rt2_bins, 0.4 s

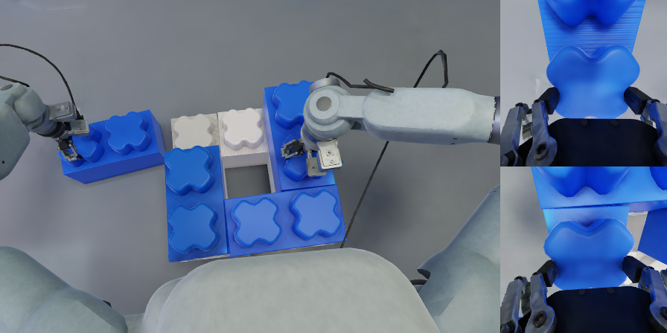R 349 -151 316, 1 1 -100, -4 100 1, 93. L 490 513 173, 0 0 -100, -98 -17 0, 92. Camera 109 18 1205, 25 -2 -97, -9 -100 0

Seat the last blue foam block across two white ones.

0 127 128 132 128 128 128 0 128 129 129 128 128 129 105
